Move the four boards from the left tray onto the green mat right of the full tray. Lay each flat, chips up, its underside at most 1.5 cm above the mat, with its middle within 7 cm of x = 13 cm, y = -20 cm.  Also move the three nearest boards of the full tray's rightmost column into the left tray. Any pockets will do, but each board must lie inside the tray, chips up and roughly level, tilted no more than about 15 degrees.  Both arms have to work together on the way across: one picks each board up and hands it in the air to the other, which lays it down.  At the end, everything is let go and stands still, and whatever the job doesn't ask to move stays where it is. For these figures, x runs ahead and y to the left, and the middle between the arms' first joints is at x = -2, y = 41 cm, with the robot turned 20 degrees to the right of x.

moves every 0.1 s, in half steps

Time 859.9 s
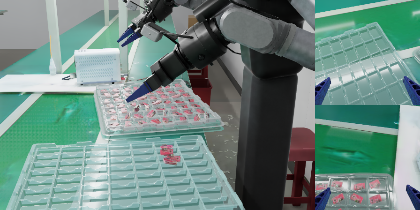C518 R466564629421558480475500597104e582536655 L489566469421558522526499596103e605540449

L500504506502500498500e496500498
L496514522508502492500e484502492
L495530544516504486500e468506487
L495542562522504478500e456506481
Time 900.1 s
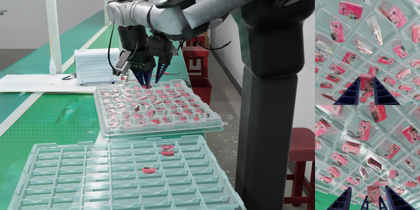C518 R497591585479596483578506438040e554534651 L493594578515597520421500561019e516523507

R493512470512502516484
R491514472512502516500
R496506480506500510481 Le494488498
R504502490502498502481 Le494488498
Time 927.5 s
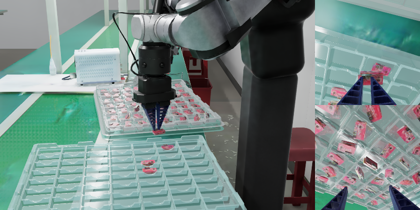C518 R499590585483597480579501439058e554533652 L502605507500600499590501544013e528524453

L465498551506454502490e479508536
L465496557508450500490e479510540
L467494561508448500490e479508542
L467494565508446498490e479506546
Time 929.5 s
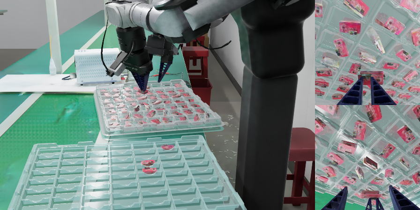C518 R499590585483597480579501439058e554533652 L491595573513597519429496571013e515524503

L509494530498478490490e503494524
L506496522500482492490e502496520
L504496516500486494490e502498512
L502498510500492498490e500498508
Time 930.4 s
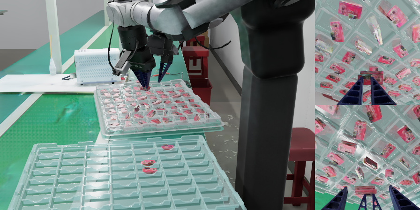C518 R499590585483597480579501439058e554534652 L493594578516597521421500561013e516523507

R484514486502502502488
R471524477502502502488
R473526471502502502493
R484514484
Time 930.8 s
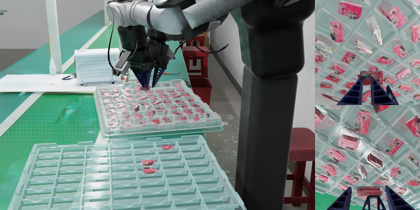C518 R495594582482597482578503438047e551536648 L493594578516597521421500561013e516522507

R496504492500500500481 Le494488498
R498500498500500500481 Le494488498
R498500498498500500490 L496500498
R498500498500500500494
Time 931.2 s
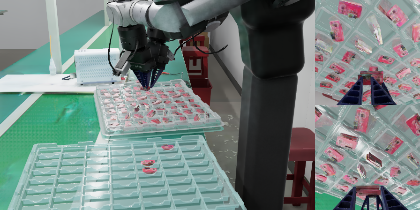C518 R495595581482597482579503438034e551536648 L493594578516596521421500561013e515521507

R498500498500500500494
R498500498500500500494
R498500500500500500504 L500500500500500500514
L500500500500500500510
L500500500500500500507
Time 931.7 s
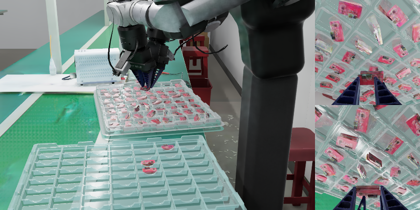C518 R494595581482597482578503438034e551536648 L493594578516597521421500561022e515521507

hold
hold
hold
L494494490500500500535
L488490484500500500535
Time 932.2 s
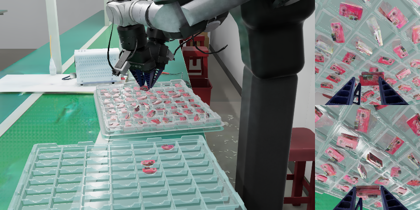C518 R494595582482597482578503438034e551536648 L492594577516597521421500561044e515521506

L486488484500500500522
L490490488500500500505
L492492490
L494494492e492482492
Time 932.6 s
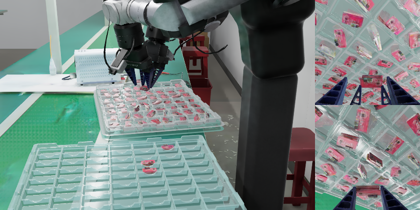C518 R494595581482597482578503438034e551536648 L490592574516597521421500561057e514520504

L494494494e490480492
L490494490
L494494492
L496496494
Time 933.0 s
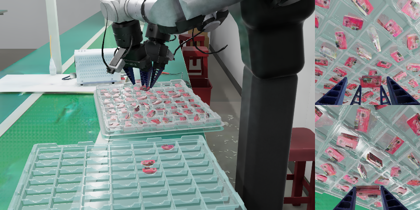C518 R494595581482597482578503438034e551536648 L489591573515597520421500561057e513518503

hold
hold
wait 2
R496500504498504500500e504502502
R486506522496512498500e516504506
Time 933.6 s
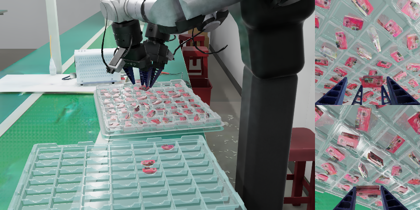C518 R494594582481596481578503438034e551536648 L489591573516597521421500561057e513517503

R475514551492522498500e532506511
R466522581490534498500e548506519
R462528617488544496500e560504523
R463532651488550498500e571500525
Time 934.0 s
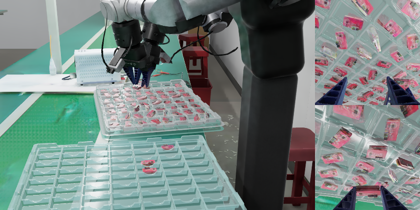C518 R486598599477595478560496420034e561538651 L489591573516597521421500561057e513517503

R472532685492558500500e577496524
R490530710494560502500e581490524
R509522726498560506500e582484522
R529514737502560506500e580480518
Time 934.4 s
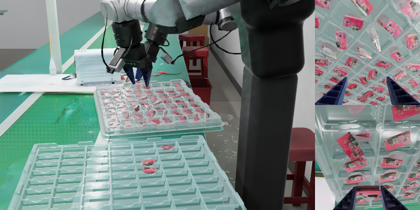C518 R484603641466593486522493403034e577536656 L489591573516597521421500561057e513517503

R549504731506556506500e572476516
R561494715508550508500e566474513
R564488681510540508500e556476509
R557486639510530504500e540480507
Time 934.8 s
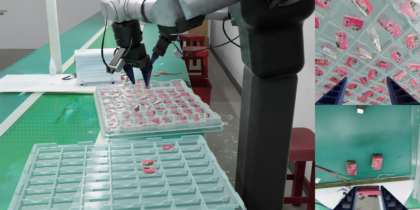C518 R494602681458591503490499400034e589532658 L489591573516597521421500561057e513517503

R538488583506518502500e522486504
R517494536502506502500e510494502
R506500510
R502500504
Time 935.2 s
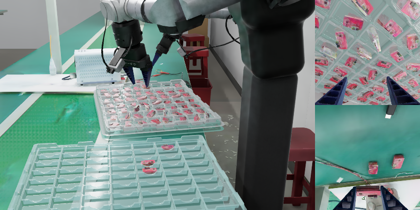C518 R497601688458590506486500401034e591531658 L489591573516597521421500561057e513517503

hold
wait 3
R502530502
R502560502
R504578494
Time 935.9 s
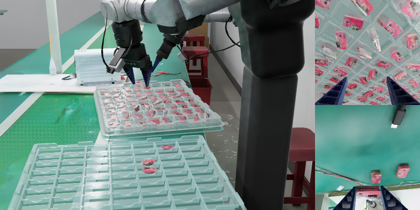C518 R498608689458590507486501401034e590533657 L489591573516597521421500561057e513517503

R502574496
R500544496
R498524496
R494518498
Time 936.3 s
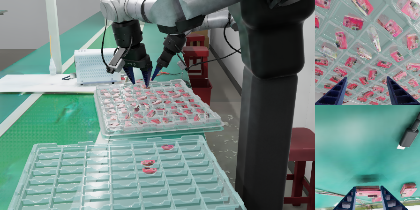C518 R498617689458590507485501401034e588536654 L489591573516597521421500561057e513517503

R498516496500500500514
R500506498500500500508
hold
hold
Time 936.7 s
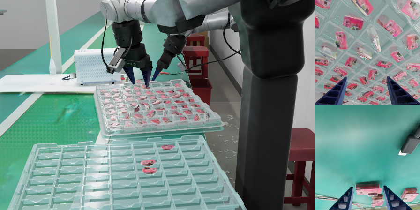C518 R498618689458590507485501401042e588537654 L489591573516597521421500561057e513517503

hold
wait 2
R498468498
R498436498
R498418504
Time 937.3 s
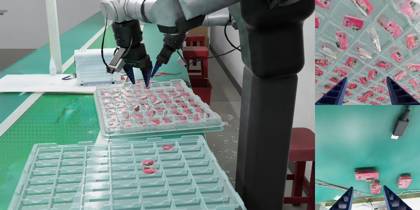C518 R498610688458590506485500401042e590534656 L489591573516597521421500561057e513517503

R500420502
R502452502
R502484502
R504502500
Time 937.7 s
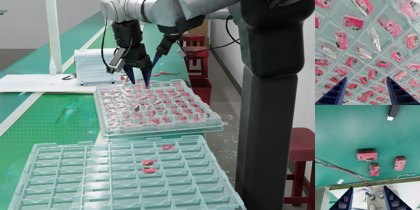C518 R497602689457590507486501401042e592531658 L489591573516597521421500561057e513517503

hold
hold
R508502490500496496500e504500500
R523508464502486490500e514500496
R543512435506474484500e528502491
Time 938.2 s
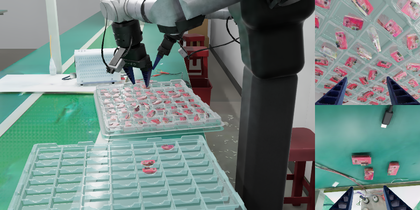C518 R499602686460591506490501401042e592531658 L489591573516597521421500561057e513517503

R566516411510462480500e542502487
R578510396510456478500e550500483
R588504394510456478500e550498481
R586496404512456480500e548496481
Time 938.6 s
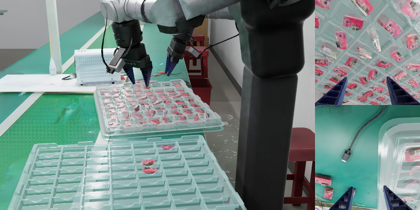C518 R517605664475597503523508403042e602531654 L489591573516597521421500561057e513517503

R580492418510462482500e542494483
R561490437508470486500e532494487
R539492463504482492500e520496492
R516496484502492498500e510498496
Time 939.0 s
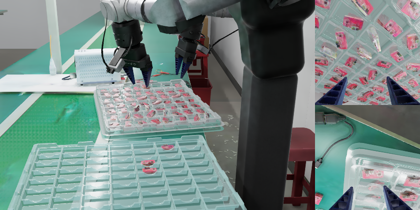C518 R527603653483598503541510409042e608530652 L489591573516597521421500561057e513517503

R506500498
hold
hold
hold
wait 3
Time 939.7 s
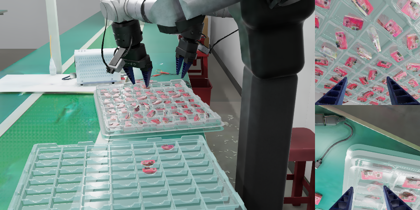C518 R528603653483598503541510410042e608530651 L489591573516597521421500561057e513517503

R498506498500500498478
R498512498500500498478
R496516500500500498487
R496516502
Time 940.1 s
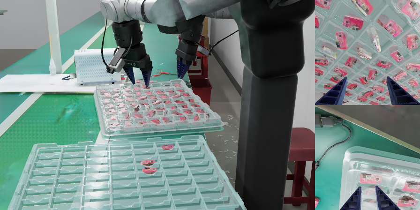C518 R528606653484599504542510410020e607531651 L489591573516597521421500561057e513517503

R494516500
R496518500500500498500
R496520500
R496524502
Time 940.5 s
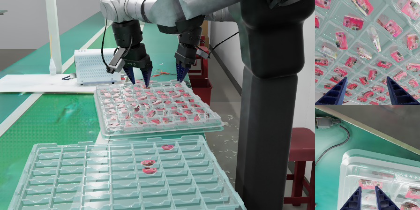C518 R527610653485599504542510410020e606532651 L489591573516597521421500561057e513517503

R498520502
R498514502
R498506502500500500488
R498504504500502500488
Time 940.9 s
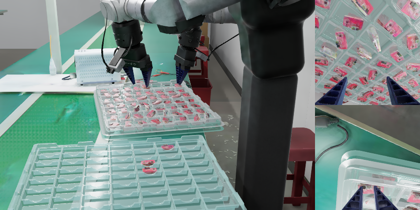C518 R527611653485599504542510410015e606533650 L489591573516597521421500561057e513517503

R502504502500502498492
R502504500
R502504500
R502504500
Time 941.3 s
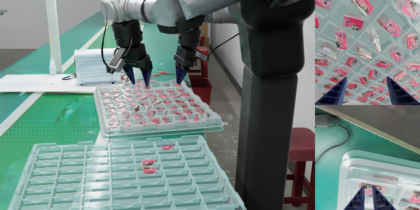C518 R526611653485599504542510410013e605533651 L489591573516597521421500561057e513517503

R502482500
R502462500
R500448504
R500448504
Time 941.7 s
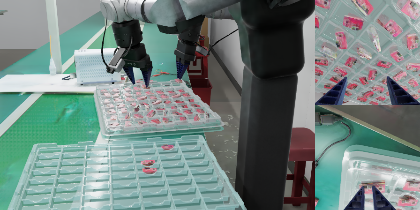C518 R527604653486599503542509410013e606531652 L489591573516597521421500561057e513517503

R498468504
R498488504
hold
hold
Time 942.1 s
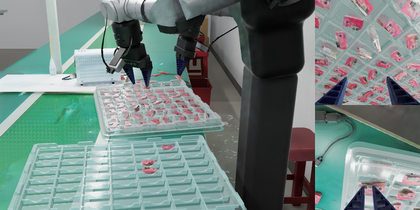C518 R527602653486599503542509410013e605530653 L489591573516597521421500561057e513517503

R494500492498498500490e496502500
R475502467494496502490e482510502
R451506431490492504504e460522503
R432506399486486506500e438532501
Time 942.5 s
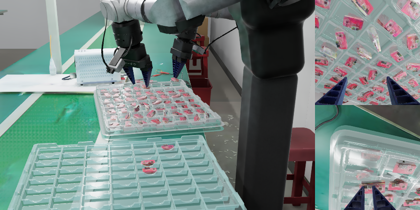C518 R521603643484599497545505411012e600533653 L489591573516597521421500561057e513517503

R419500374482480506490e420536502
R415494358482478506490e404534498
R419486348484474504504e392528494
R431480347488472504500e388520490
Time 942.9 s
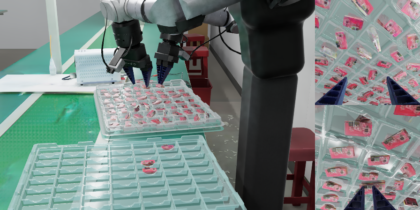C518 R505601614482597483559497419012e581539653 L489591573516597521421500561057e513517503

R441474355492470504490e388510488
R457474373498470504490e392500484
R466474391502474504504e398492484
R476478410504476504500e410486484
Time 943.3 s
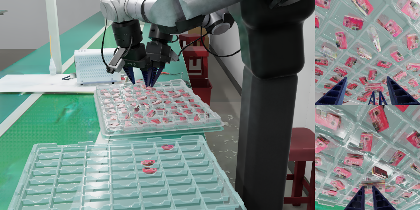C518 R497596588484596477574497433012e560539650 L489591573516597521421500561057e513517503

R483482434506480504490e426482484
R489486456506486502490e446484487
R494492478506492502504e466488493
R496496492e486494496
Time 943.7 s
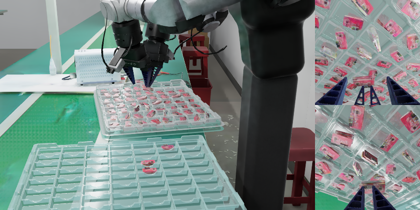C518 R495594580484596479579500439012e550537647 L489591573516597521421500561057e513517503

hold
R496498502500500500490
hold
R496500502500500500504
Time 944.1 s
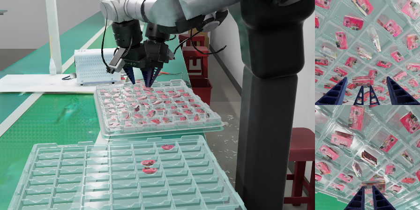C518 R495594580485597479580500440012e550536647 L489591573516597521421500561057e513517503

R496500502
R496498502500502502490
R496498502
R498498502500500500504
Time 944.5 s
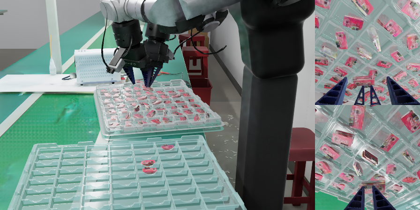C518 R495594580484596479579500439012e550536647 L489591573516597521421500561057e513517503

hold
hold
R496500502502500500490
R496500502
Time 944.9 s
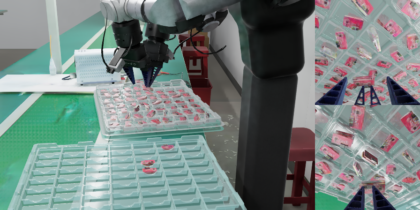C518 R495594580484597480580500439012e550536647 L489591573516597521421500561057e513517503

R498500500500500500504
L516514512496502494488
L528524521492504490488
R500500500500500500490 L531526523492504490493
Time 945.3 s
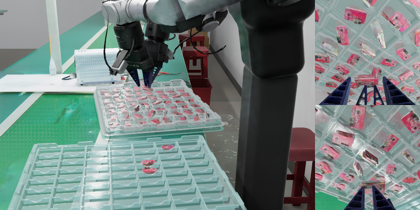C518 R495594580484597480580500439012e550536647 L493593576520596517422505563046e514518508

L514516512494502494500
R500500500500500500504 L504506502498500498482
L500502498500498500482
L500502498500498500490
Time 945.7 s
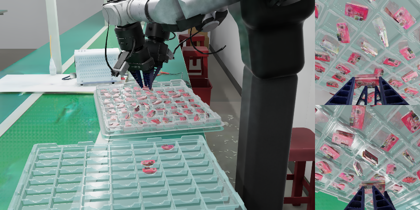C518 R495593580484597479580500440012e550536647 L494595577522596516423507563035e515517512

R500500500500500500490 L502502500500500500493
L502502500500500500493
R500500500500500500504 L500502500500500498493
R500500502500500500514
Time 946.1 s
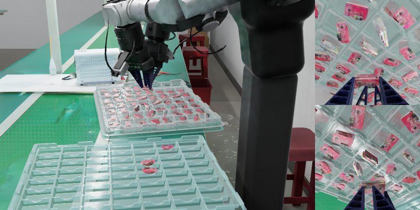C518 R495594580484597479580500440014e550536647 L494595577522596516423507563035e515517512

R500500500500500500510
R500500500500500500505
hold
hold
hold
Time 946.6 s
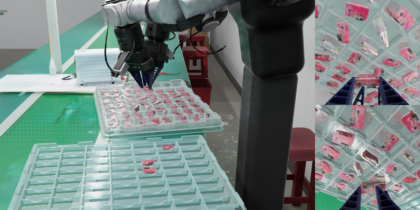C518 R495593580484597479580500440022e550536647 L494595577523596516422508563035e515517512

R506494510500500500537
R512490516500500500537
R512490518500500502524
R510492512500500500506 Le494488496
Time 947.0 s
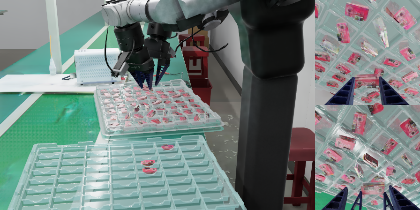C518 R497592583484597479580500439057e552535650 L494595577523596516423508563035e515517512

R508494510 Le494486496
R506494510 L494502496
R506494510
R506494508
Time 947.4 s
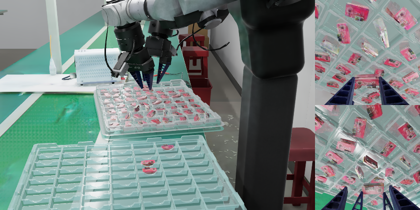C518 R498591584484597479579500439058e553534651 L494595576523596516423508563035e514516512

R506496508
R506496506
R504498502
hold
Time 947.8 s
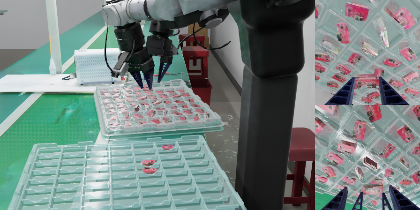C518 R499590585484597479580500439058e554533652 L494595577523596516423508563035e514516512

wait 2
L500500498500502502490e498500496
L498500492500506504490e498500494
L496502484500512504490e498500490
L493506476498520506490e498500490
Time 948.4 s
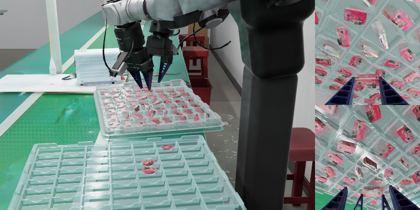C518 R499590585484597479580500439058e554533652 L493595575521597515427506568035e514515511

L491510470498526508490e496500486
L489510464498532510490e494500480
L487510456498536510490e493498474
L489512450498542510490e493500470
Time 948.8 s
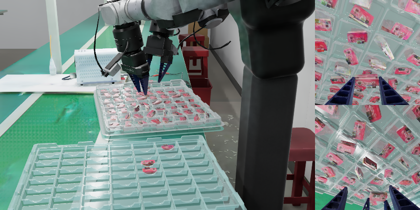C518 R499590585484597479580500439058e554533652 L490597567516598509445501584035e513515507

L489514444496546512490e493500466
L491514440496548510490e493498464
L493514436494552508490e493498464
L493514430492556508490e495498464
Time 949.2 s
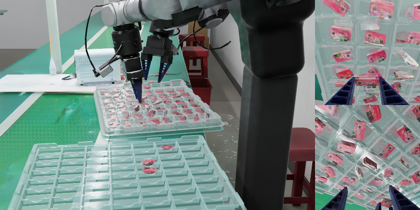C518 R499590585484597479580500439058e554533652 L488600554511599501479501598035e511514500

L496514428492558506490e495498460
L498516424492558504490e495496458
L500516422490560502490e497496458
L500514422490562500490e499496460
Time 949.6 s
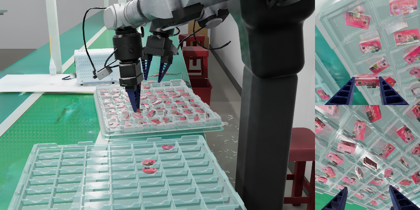C518 R499590585484597479580500439058e554533652 L487602538506599491523507597035e510513492

L504512422490560496490e499496460
L508512420490558494490e501494458
L510512420488560494490e501494460
L512510422488558492490e503494462
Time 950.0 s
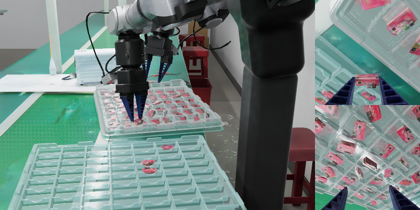C518 R499590585484597479580500439058e554533652 L487604524504598483559512580035e510512485

L516508426490554488490e503494462
L516508428490552488490e505494464
L517506432490550488490e505496466
L519506438490546486490e505496470
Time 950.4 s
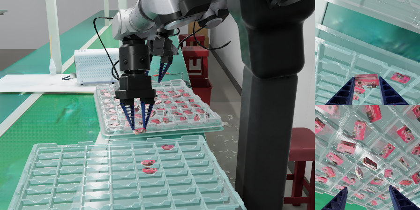C518 R499590585484597479580500439058e554533652 L490606508503596473588510547035e511511477

L519504444492540486490e505496472
L519504450492536488490e505494474
L517502456494532488490e506496478
L515502462494528488490e506496480
